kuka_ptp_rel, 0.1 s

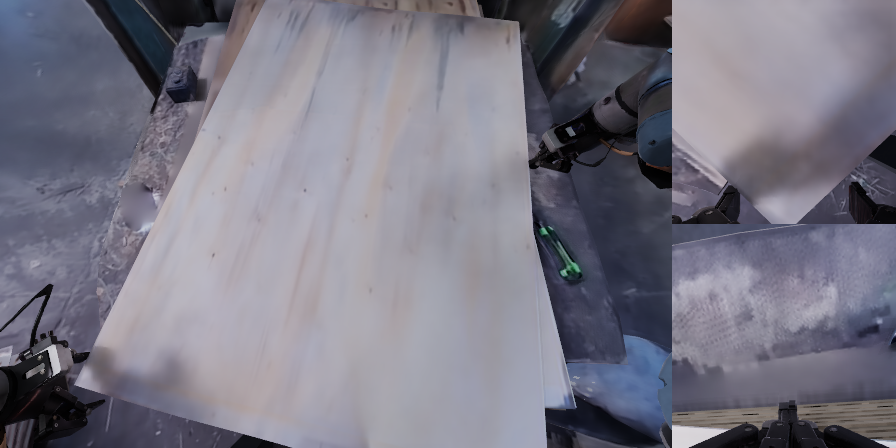R joints 68 -41 56 -106 -80 -102, 812 -466 98, 8 16 -98, -98 17 -6, 0. L joints 91 -104 141 -127 -90 -123, 311 471 89, 0 0 -100, -82 -58 0, 87. Camera 398 8 665, 39 2 -92, 3 -100 -1

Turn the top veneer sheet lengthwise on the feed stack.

R: PTP_REL {A1 0.06, A2 0.20, A3 -0.20, A4 -0.56, A5 0.15, A6 -0.49}
R: GRIP(0.0)
L: PTP_REL {A1 -1.00, A2 -0.68, A3 0.43, A4 0.50, A5 0.02, A6 -1.53}
L: GRIP(87.3)
